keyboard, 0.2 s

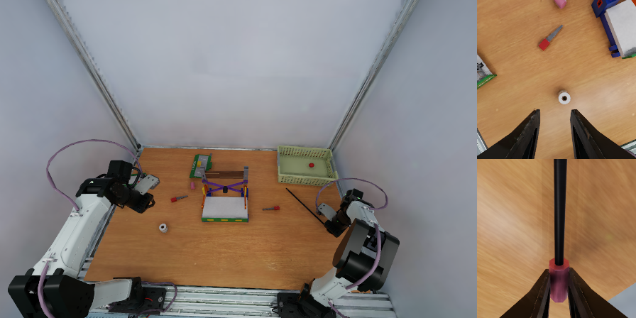R 401 857 306, 0 100 4, 79 -3 62, 16. L -342 695 352, 16 94 30, 89 -1 -46, 30. Camera 895, 0 77 63, 100 0 0

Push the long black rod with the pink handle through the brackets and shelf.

R> r1 x16
